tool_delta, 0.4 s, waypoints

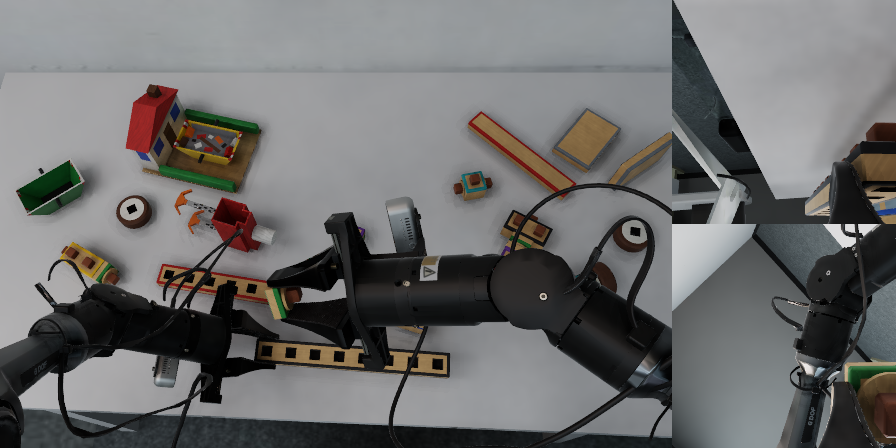R -73 527 170, -92 37 11, 21 71 -68, 30. L -138 786 178, 70 71 -1, 8 -8 99, 31. Camera 849, -5 91 41, 100 6 0

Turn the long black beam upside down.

R500500500500500500470 L511485514505499493469
